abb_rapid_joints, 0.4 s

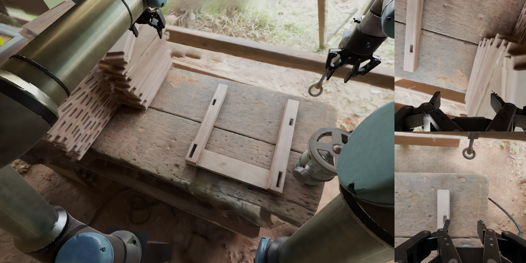R joints 71 -72 78 -96 -90 176, 630 -376 266, -1 0 -100, -23 -97 0, 50. L joints 77 -72 70 -103 -86 -13, 705 297 358, 25 1 -97, -2 100 1, 87. Camera 78 -7 763, 50 14 -86, 15 -99 -7
T_ROB_R: MoveAbsJ [71.0,-71.7,78.4,-96.5,-89.7,175.6], vmax, fine, tool0;
T_ROB_R: g_MoveTo 49.9;
T_ROB_L: MoveAbsJ [76.9,-71.8,70.1,-102.9,-86.4,-12.7], vmax, fine, tool0;
T_ROB_L: g_MoveTo 87.3;

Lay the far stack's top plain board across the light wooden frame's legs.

T_ROB_R: MoveAbsJ [66.5,-75.6,76.6,-90.9,-89.7,171.1], vmax, fine, tool0;
T_ROB_R: g_MoveTo 49.8;
T_ROB_L: MoveAbsJ [87.1,-65.3,59.1,-102.9,-87.9,-6.9], vmax, fine, tool0;
T_ROB_L: g_MoveTo 87.5;
